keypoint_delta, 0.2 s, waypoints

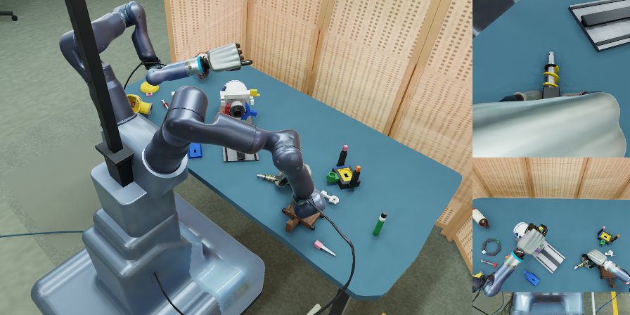R 167 980 917, -67 70 24, 27 -7 96, 23, tips -10 93 117, -27 113 147, -30 77 98, -43 78 81, -58 81 72. L 38 683 1189, 67 56 49, 74 -57 -36, 42, tips -2 88 123, 15 121 149, 17 78 90, 32 83 76, 51 85 69. Camera 994, 1 69 72, 100 -1 0

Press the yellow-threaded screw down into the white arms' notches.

R500500500506498522493501478t500500500r500500500 L507498500495502502501495501i500500500
